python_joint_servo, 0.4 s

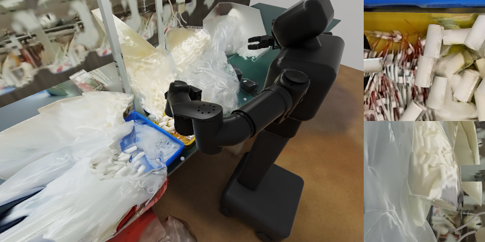R joints 8 -11 -57 -138 -2 54 76, 370 -449 219, 90 34 -27, 35 -94 0, 94. L joints 82 106 72 -117 159 47 70, 329 287 60, 0 0 -100, -4 -100 0, 29. Camera -10 805 765, 41 -56 -72, -81 -59 0
right.servo_j([0.142, -0.196, -0.990, -2.410, -0.039, 0.946, 1.330])
right.gripper.move(0.094)
left.servo_j([1.434, 1.852, 1.254, -2.036, 2.768, 0.826, 1.229])
left.gripper.move(0.029)

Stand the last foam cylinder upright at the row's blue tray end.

left.servo_j([1.458, 1.844, 1.237, -2.062, 2.750, 0.729, 1.218])
left.gripper.move(0.031)
